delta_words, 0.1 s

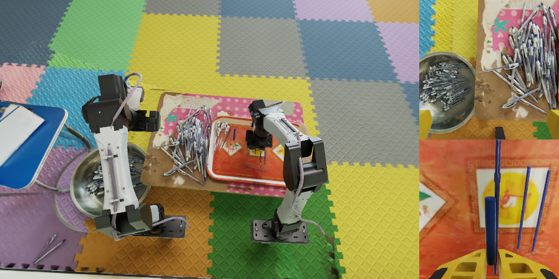R 197 922 442, -1 100 -1, 99 1 -11, 7. L -222 667 416, 4 88 48, 100 -1 -5, 94. Camera 984, 1 89 46, 100 -1 0

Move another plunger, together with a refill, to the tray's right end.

R right 34 down 1 near 11 tipaway 1 ccw 1 tipright 1 close 7 L right 0 tipaway 0
